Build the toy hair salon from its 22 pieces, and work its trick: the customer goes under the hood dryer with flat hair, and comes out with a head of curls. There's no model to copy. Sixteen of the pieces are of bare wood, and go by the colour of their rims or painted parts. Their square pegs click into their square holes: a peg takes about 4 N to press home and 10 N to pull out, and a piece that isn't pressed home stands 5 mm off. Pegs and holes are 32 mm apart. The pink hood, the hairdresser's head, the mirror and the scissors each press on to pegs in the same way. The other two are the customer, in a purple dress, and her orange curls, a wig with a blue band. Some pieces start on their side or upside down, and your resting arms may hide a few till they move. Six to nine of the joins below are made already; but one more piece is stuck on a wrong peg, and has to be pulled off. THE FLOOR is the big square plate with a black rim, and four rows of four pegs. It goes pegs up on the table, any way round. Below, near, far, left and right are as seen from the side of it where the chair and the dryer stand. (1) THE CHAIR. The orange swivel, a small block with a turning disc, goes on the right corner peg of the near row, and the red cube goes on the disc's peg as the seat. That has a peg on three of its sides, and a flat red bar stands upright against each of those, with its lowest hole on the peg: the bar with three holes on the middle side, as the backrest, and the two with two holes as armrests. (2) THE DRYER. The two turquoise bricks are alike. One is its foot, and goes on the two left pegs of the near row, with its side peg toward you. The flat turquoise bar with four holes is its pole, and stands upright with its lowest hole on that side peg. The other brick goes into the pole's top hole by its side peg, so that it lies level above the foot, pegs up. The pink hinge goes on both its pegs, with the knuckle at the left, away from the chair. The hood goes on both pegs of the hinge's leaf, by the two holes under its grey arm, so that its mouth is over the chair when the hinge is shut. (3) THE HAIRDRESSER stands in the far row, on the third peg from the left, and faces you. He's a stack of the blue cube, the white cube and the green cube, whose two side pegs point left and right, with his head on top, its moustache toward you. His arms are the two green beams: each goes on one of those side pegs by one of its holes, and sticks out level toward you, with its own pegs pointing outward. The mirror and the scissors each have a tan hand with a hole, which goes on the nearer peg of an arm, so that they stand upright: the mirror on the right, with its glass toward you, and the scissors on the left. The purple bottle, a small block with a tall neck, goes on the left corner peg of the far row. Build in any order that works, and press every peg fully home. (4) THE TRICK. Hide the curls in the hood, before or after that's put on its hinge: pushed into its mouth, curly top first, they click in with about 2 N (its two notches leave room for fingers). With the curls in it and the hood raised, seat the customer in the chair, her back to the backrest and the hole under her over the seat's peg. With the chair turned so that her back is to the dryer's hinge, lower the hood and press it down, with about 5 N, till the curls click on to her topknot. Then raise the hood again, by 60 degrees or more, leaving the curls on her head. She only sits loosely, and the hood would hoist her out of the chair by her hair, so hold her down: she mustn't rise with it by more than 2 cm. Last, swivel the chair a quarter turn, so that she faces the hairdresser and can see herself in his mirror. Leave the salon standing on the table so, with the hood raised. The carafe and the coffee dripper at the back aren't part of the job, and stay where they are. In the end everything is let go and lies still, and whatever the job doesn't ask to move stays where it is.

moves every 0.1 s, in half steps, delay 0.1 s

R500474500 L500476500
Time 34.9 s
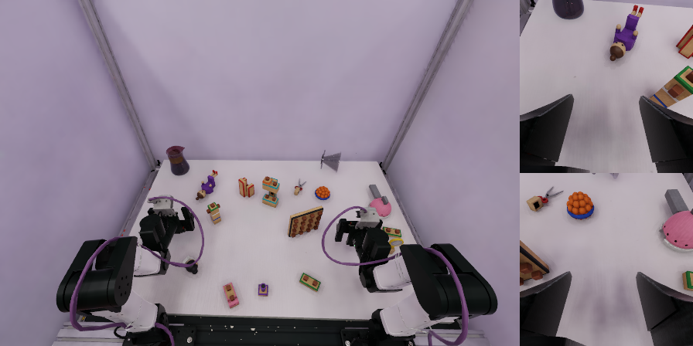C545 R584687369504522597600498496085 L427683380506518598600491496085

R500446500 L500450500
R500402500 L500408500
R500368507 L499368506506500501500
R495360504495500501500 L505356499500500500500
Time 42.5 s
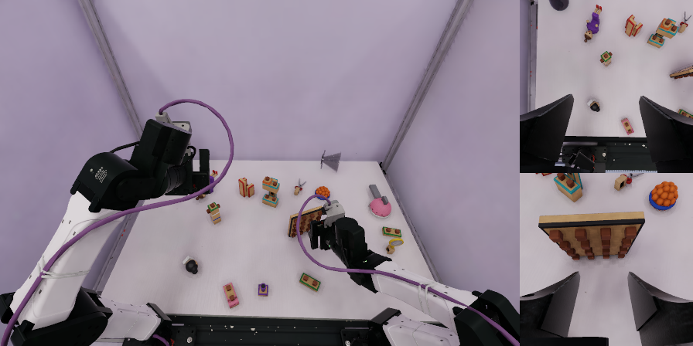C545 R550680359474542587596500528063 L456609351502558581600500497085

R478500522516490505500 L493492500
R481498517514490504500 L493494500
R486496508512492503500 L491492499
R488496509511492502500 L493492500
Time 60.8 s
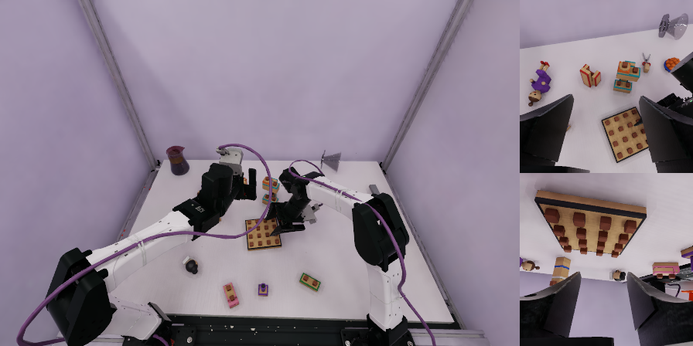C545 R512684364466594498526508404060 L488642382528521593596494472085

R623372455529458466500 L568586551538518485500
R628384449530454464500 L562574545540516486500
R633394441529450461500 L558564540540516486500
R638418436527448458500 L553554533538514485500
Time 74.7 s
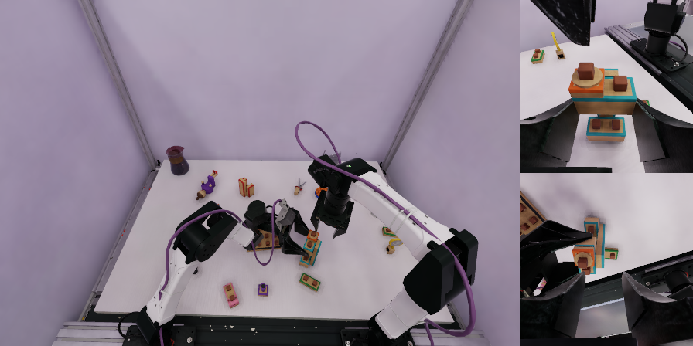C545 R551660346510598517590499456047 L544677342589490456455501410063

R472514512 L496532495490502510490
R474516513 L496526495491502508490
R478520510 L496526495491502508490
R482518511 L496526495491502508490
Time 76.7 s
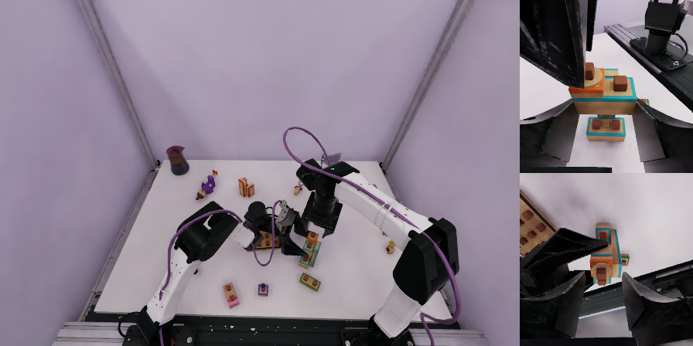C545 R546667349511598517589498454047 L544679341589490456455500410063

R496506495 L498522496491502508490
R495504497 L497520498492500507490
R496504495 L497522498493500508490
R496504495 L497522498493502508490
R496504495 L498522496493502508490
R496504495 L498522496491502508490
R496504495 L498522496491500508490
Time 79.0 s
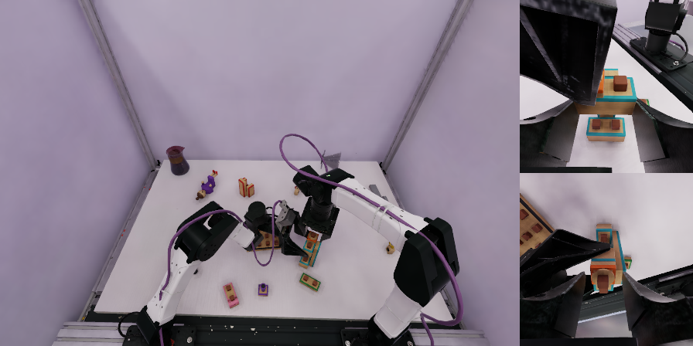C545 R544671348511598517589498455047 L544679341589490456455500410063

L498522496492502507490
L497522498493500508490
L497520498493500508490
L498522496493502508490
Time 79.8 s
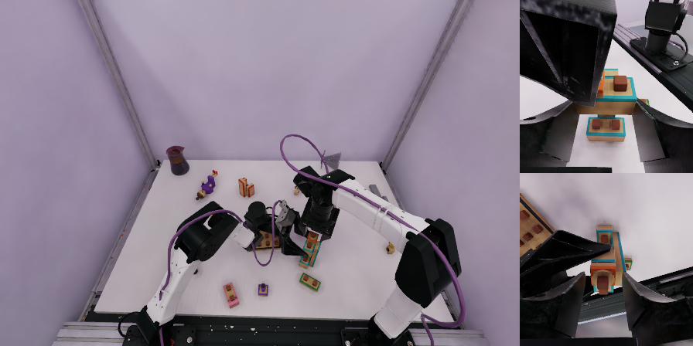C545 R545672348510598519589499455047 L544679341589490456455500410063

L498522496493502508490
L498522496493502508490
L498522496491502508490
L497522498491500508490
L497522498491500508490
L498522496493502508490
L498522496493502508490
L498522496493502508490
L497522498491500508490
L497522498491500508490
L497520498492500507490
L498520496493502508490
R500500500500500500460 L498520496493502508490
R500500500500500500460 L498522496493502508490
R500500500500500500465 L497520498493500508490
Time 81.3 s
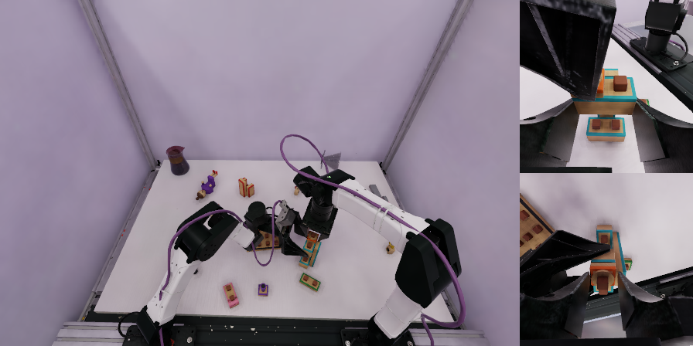C545 R545672348510598519589499454033 L544679341589490456455500410063

R500500500500498500471 L497520498492500507490
R500500500500498500471 L497520498492500507490
R500500500500500500471 L498520496493500508490
L498520496493502508490
L498520496492502507490
L498520496492500507490
L498520496493500508490
L498520496492500507490
L497520498493502508490
L497520498493502508490
L498520496493502508490
L498520496492500507490
L498520496492500507490
L497520498492500507490
L497520498493500508490
L497520498493502508490
L498522496492502507490
R500496500502500501490 L494532494489502512490
R501488503503500502490 L492544491484502516490
R500484504505500503490 L488556489479502520490
R496478507507500504490 L487562486475502523490
R496476507509500505490 L486568485474504524490
R495472509510500506490 L485572482472504525490
R494468510512500507490 L483578481470504529490
R494466510512500507490 L484580479470504529490
R493462512514500508490 L482584478469504530490
R492458514516500509490 L482588478466504531490
R491456516516500509490 L482588478466504531490
R491452516517500510490 L482586478466504531490
R491452516517500510490 L482586478466504531490
R491452516517500510490 L482588478466504531490
R491452516517500510490 L482588478466504531490
R491452516517500510490 L482588478466504531490
R491454516516500509490 L482586478466504531490
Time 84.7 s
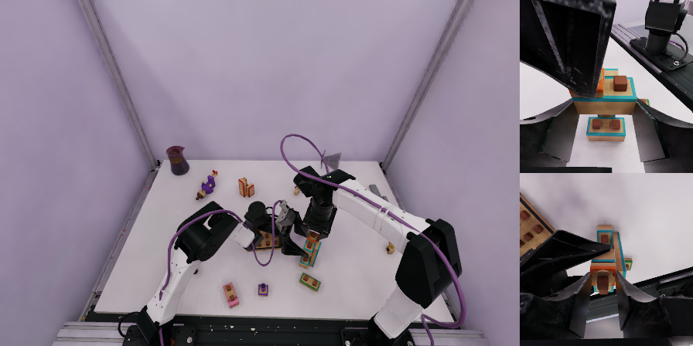C545 R545670348510598520589500455030 L544679341589490456456500410063

R491468516512500507490 L481586477466506531490
R494510506 L481586477466506531490
R498546499486500492490 L481588477466506531490
R499552497484500491490 L482586476466506531490
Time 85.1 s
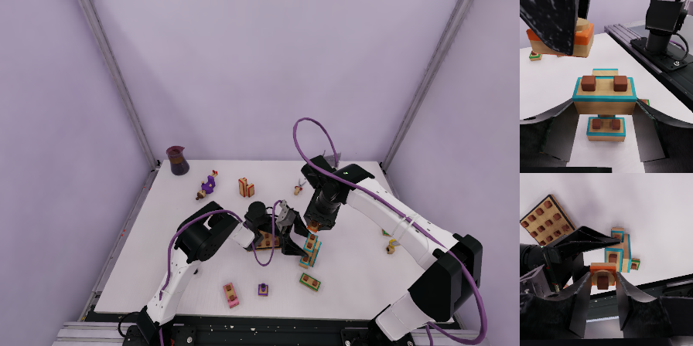C545 R544659351503594533589513455030 L544679342589490456456500410063

R499552497484500491490 L482586476466506531490
R499552497484500491490 L482586476466506531490
R498552496484500491490 L482586476466506531490
R498552496484500491490 L482586476466506531490
R500550496484500491490 L482586476466506531490
R500548496484500491490 L482586476466506531490
R501546494484500491490 L481588477466506531490
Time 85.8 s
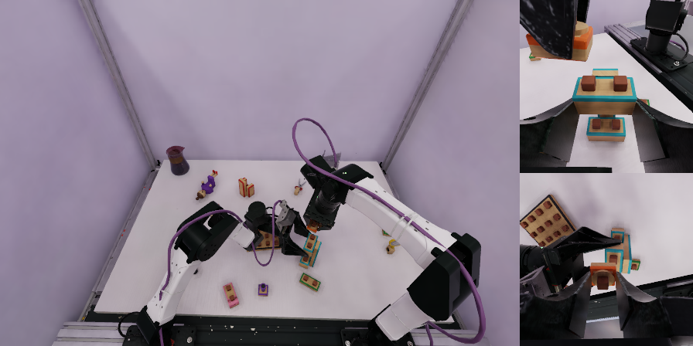C545 R543660351503594533589513455030 L544679342589490456456500410063

R501548494484500491490 L481586477466506531490
R501546494484500491490 L482586476466506531490
R501546494484500491490 L482586476466506531490
R501546494484500491490 L482586476466506531490
R501546494484500491490 L482588476466506531490
R501546494484500491490 L482588476466506531490
R500542493486500492490 L482586476467506529490
R501528494490500497490 L481586477466506531490
R500510496 L481586477466506531490
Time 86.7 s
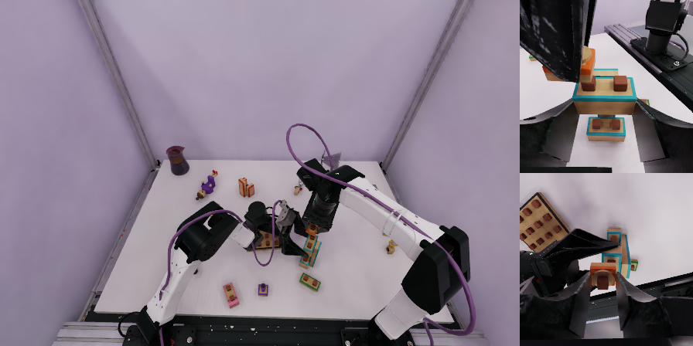C545 R543665351506596527589507455030 L544679342589490456456500410063

L482586476466506531490
L482586476466506531490
L482586476466506531490
L486554485477502519490
L492522493490500510490
L497492501501498498490
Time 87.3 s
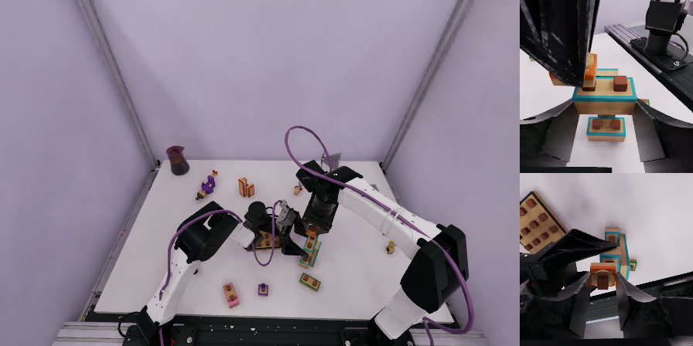C545 R544666350507596526589506455030 L544679342589490456456500410063

L503460506511496488490
L495454509509496489490
L488446509507498492490
L462440499507494492490
L437436489504490493490
R508482498501500498490 L402428483505476491490
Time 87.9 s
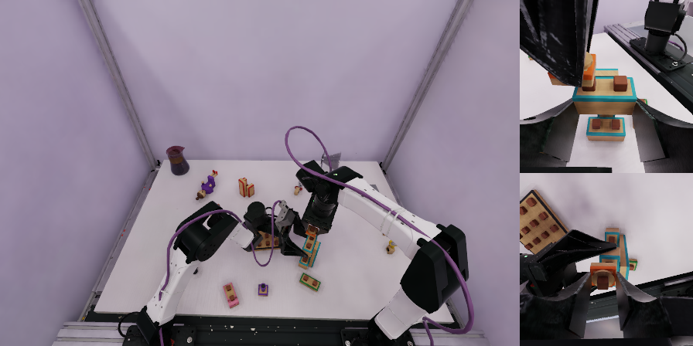C545 R543666350506596526589506455030 L542679340590490457456498410063

R516468496 L383420483509466489490
R501450498500490496490 L374410490515454486490
R482434503499478495490 L375402500522448482490
R441452519497458494490 L384404509526446483490
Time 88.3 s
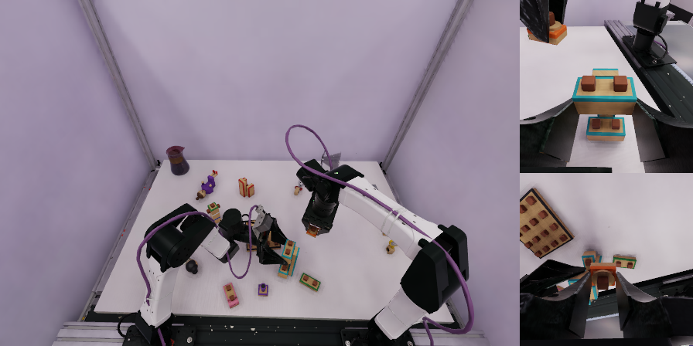C545 R543662350506596527589507456030 L522675334595493470470488405063

R408496523489442487490 L389414512525446484490
R401562515482438483490 L396426512523448488490
R411596511482442483490 L402438510518452492490
R434604510488452489490 L409450510515456495490
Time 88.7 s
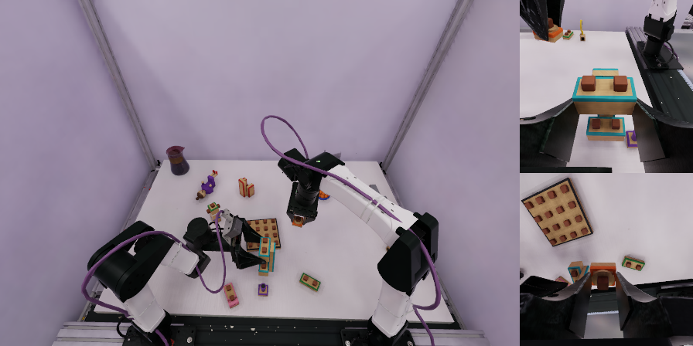C545 R530661355502597526597504477030 L504666332599491494493494400063

R442598520494460494490 L416458509511460497490
R447598520498464496490 L426464508510466499490
R447596520498468496490 L433468508508470498490
R452588516499472497490 L443472507508474498490
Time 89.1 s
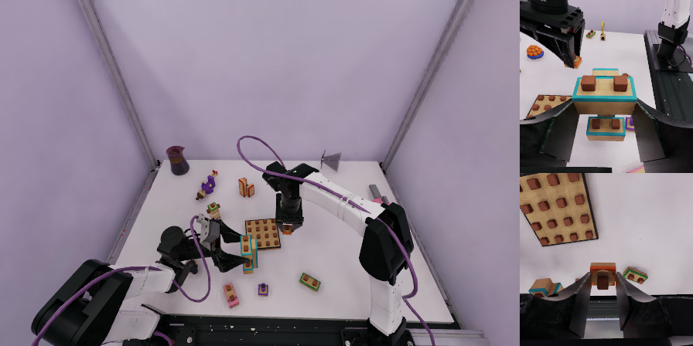C545 R523675357502598521600499494030 L492661332599491512511497401063

R454580515500474500490 L450478506505476499490
R466570511500480500490 L461480503504482500490
R474564508500484500490 L466480503505484499490
R481556505499488497490 L479484504507488500490
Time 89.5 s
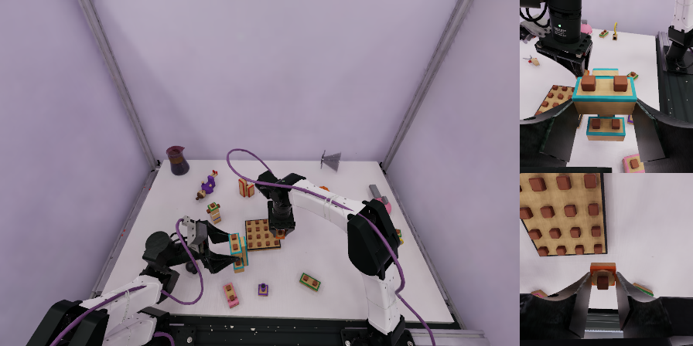C545 R518686359500598521600499503030 L484658332597491522522497402063

R485548503499490497490 L486492504505492499490
R487536499499492497490 L494490503507496500490
R490528497499494497490 L494486506510496499490
R493520496499494497490 L494484506511496497490
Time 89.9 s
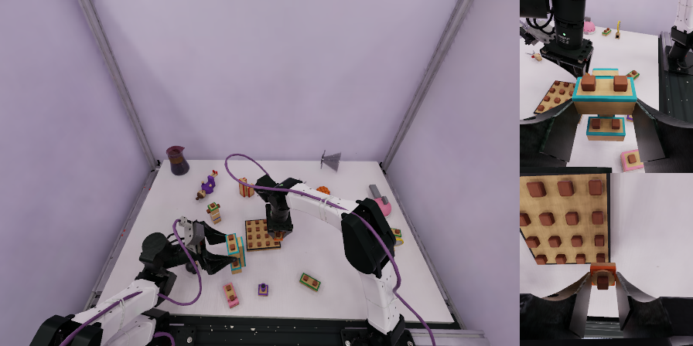C545 R517690359499598521600500505030 L483659332597492524524495403063

R493518496498494496490 L494480506514496496490
R496518495498494496490 L494480506515496497490
R494516494498494496490 L496478507515496497490
R494516494498494496490 L496478507515496497490
R496516495498494496490 L495478509515496497490
R496516495498494496490 L495478509515496497490
R496516495498494496490 L496478507515496497490
R496516495498494496490 L496478507515496497490
R496516495498494496490 L496478507515496497490
R496516495498494496490 L495478509515496497490
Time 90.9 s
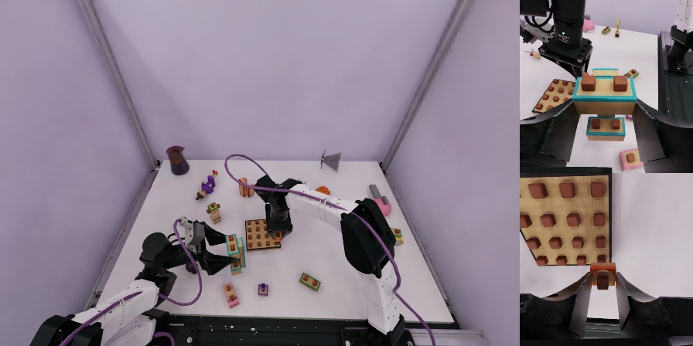C545 R517691360499598522600500506030 L483660331597493525524494403063

R496514495 L495478509515496497490
R499506497 L496478507514496496490
L496478507514496496490
L496478507514496496490
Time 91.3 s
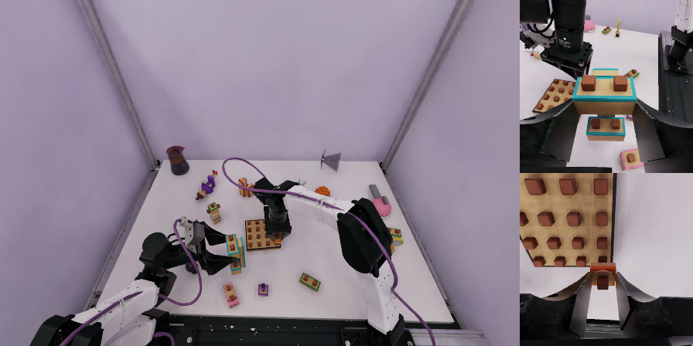C545 R516693359500598521600499508030 L483660332597493525524494403063

L496478507514496496490
L496478507514496496490
L496480507513496498490
L497484505510498499490
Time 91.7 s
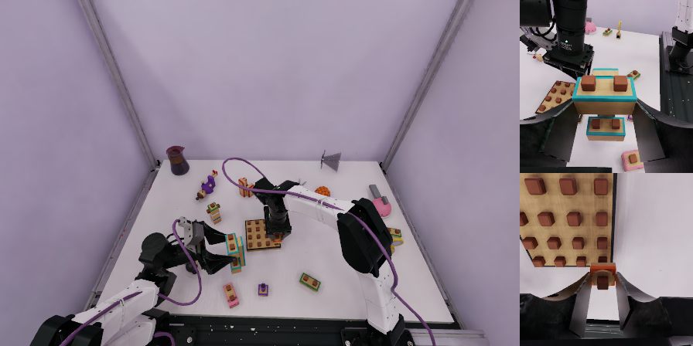C545 R516693359500598521600499508030 L483659332596492525525497403063

L498490503505498499490
L499492502
L499494502
L499496502
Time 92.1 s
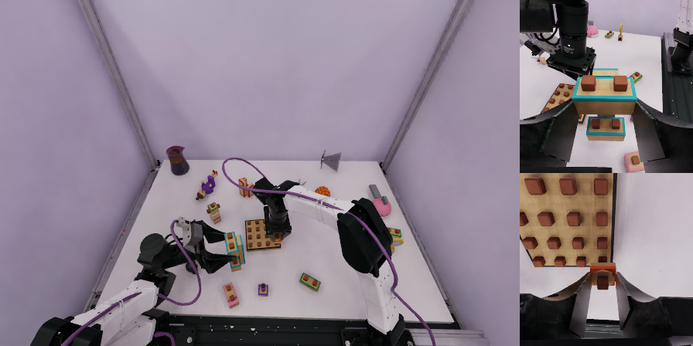C545 R516693359500598521600499508030 L482658332596491525525499403063

L499496502
R500504500 L499496502
R499510497 L499496502
R499514497
R498514499 L499496502
R496512502
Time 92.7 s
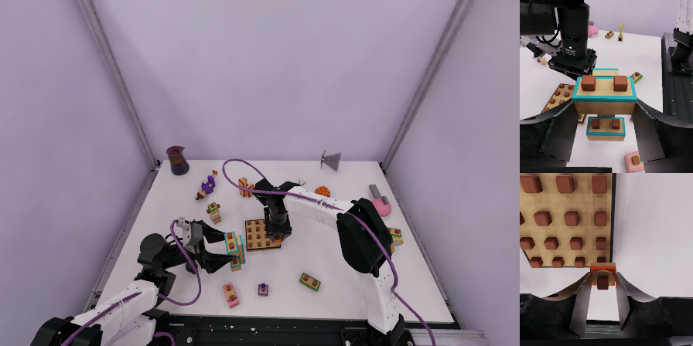C545 R516694358500598520600498508030 L482657332596491525525499403063

R495512504 L499496502
R496510502
R497510501
R498508499
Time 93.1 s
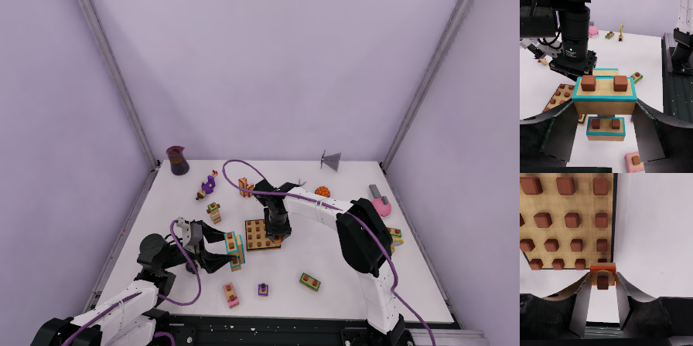C545 R516695359499598521600499508030 L482657332596490525526499403063

R498508499
R500506500
R500506500
R499504502
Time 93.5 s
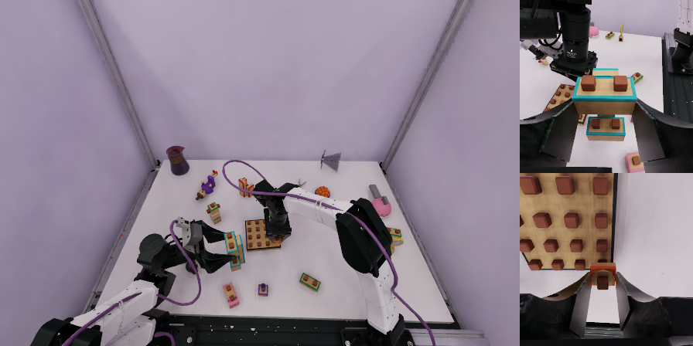C545 R516695359499598521600499508030 L482657332596490526526499403063

R499504502
R499504502
R499504502
R499504502
R499504502
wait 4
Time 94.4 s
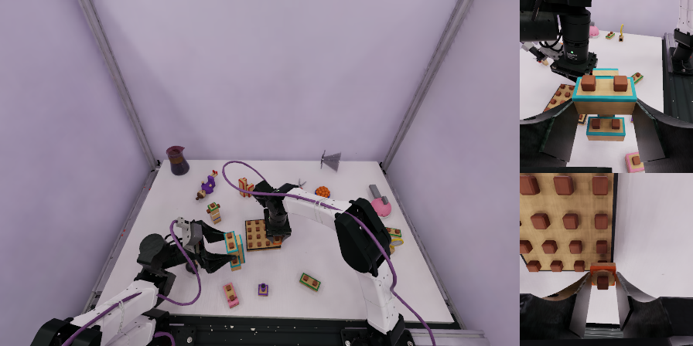C545 R516696359500598520600498508030 L482657332596490526526499403063

R496500502501500503490
R496500502
R496500502
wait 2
R499500497
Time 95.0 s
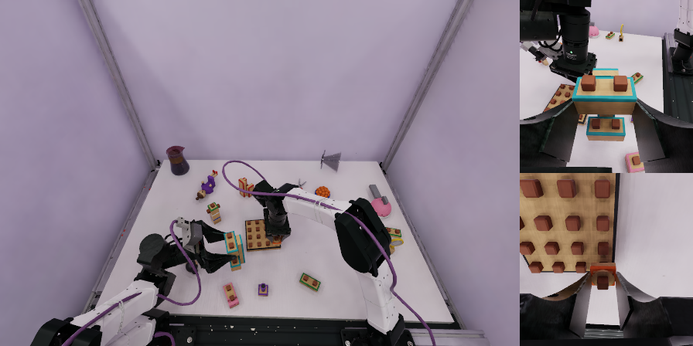C545 R516696359499598521600499508030 L482657332596490526526499403063

R499502497
R501504498
R499506497
R501508498
R502510497
R503512495
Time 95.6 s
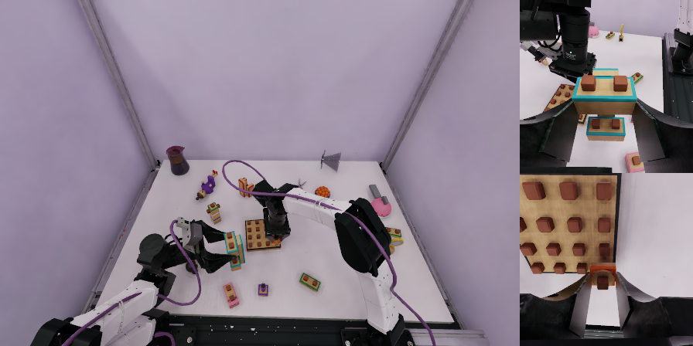C545 R515696359499598522600500508030 L482657332596490526526499403063

R503510495
R503508495
R502506497
R502506497
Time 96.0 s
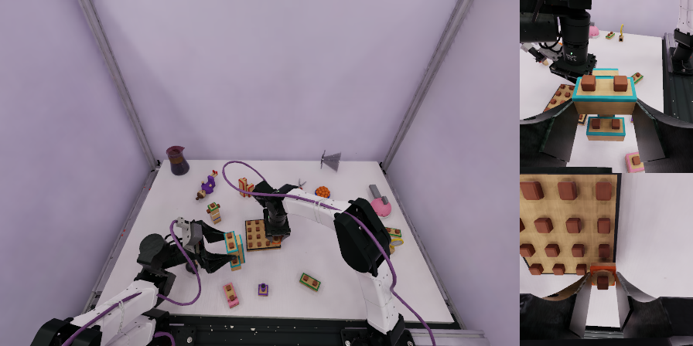C545 R515697359499598522600500508030 L482657332596490526526499403063

R502506497
R502506497
R502506497
R502506497
R504502493
R505498491
R508498493497500498490
R510498494
R501498491497500501490
R491498488497498505490
R502498492497500501490
R515500497500500496490
R505500491498500499490
R493500484495498504490
R504500489497500501490
R517502494500500496490
R519502495
R509502492497500498490
R502502489496500500490
R495500488496500502490
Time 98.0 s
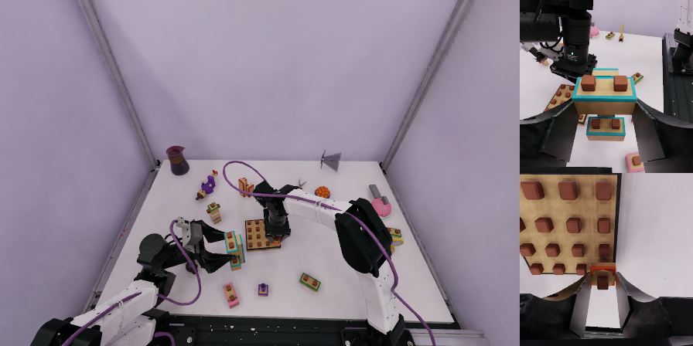C545 R515697359498597522600500509030 L482657332596490526526500403063

R492500486
R491500488
R498502492
R503502495497500498490
R505502496
R505502496
R505502496
R503502495
R503502495
R503502495
R503502495
R503502495
R503502495
R503498495
R504494493
R508494498
R511494502499500497490
R499494497499500502490
R486494492497500505490
R499496497500500500490
R517496503500502496490
R505496496499500497490
R491498488496500502490
R504498493498500499490
R516500500500502496490
R521500500501502494490
R511500497499502497490
R502500492498500499490
R497498489497500501490
R491498488498500503490
R491498488
R498500492
R504500498498502499490
R505502499
R505500499
R505500499
R505500499
R505500499
R505500499
R504500498
R504500498
R502500497
R505496499
R505490499499502497490
R509490505
R509490512504502498490
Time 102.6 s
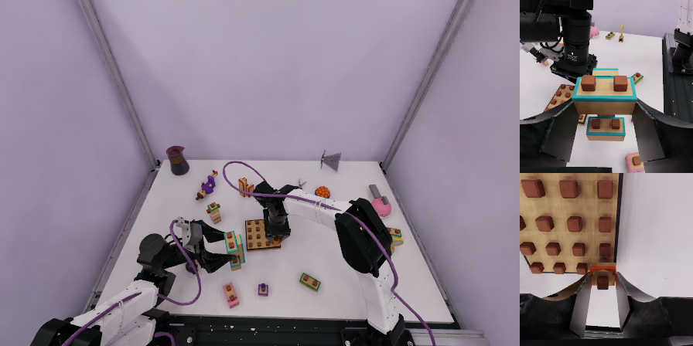C545 R515697359498598522600501509030 L482657332596490526526500403063

R501492503500502500490
R490492490498500503490
R495490504503500502490
R507488520507502500490
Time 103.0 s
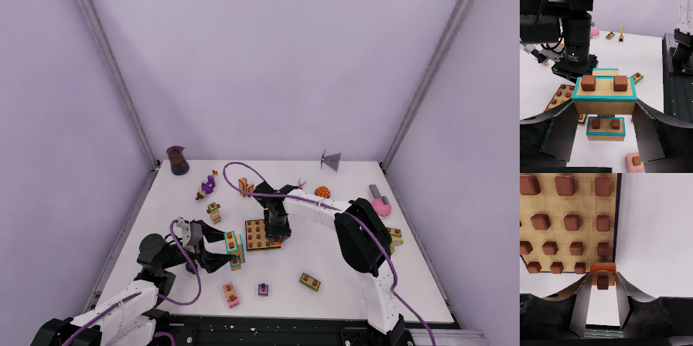C545 R516697358498598520600500509030 L482657332596490526526500403063

R505490507504502500490
R495494488498500503490
R503492499502500501490
R510492515505502499490
R513488521508504498490
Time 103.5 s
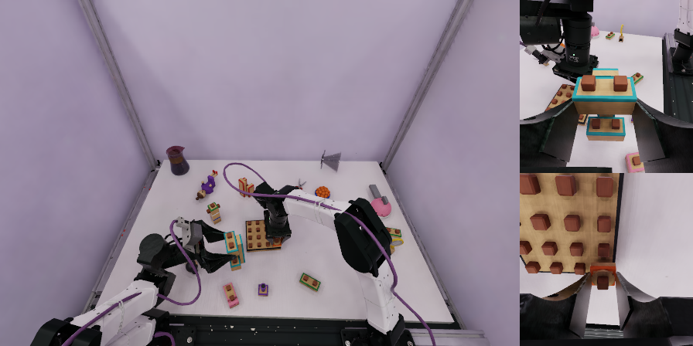C545 R516698358498598519600500509030 L482657332596490526526500403063

R504490509505502499490
R501490503504500500490
R498492496502500501490
R496492491
R496492491499500502490
R498492499502502501490
R499492506
R500492512504502500490
R500492512
R498492511
R499492509
R498490508
R498492508
R498492508
R498492508
R498492508
R498492508
R498492508
R498492508
R498492508
R498492508
R498492508
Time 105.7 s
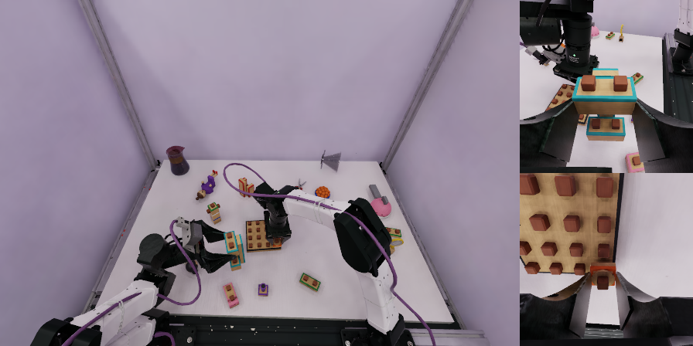C545 R516698357498598519600500509030 L482657332596490526526500403063

R498492508
R499494506
R497496505
R498496503
